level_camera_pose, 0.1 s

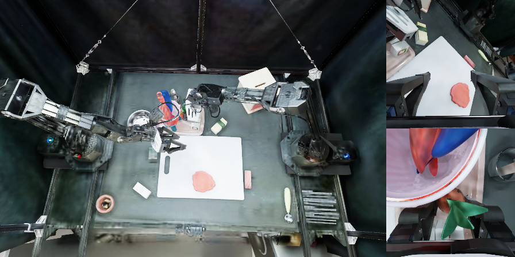R -23 943 443, -26 97 0, 3 1 100, 43. L -38 814 266, 89 45 5, 36 -61 -71, 66. Camera 967, 1 93 37, 100 -1 0
R494736361474597500503501600043 L491704317589545505536439429066

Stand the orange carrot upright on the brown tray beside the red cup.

R494736360474597499503502600056 L491703317589545505535439429066
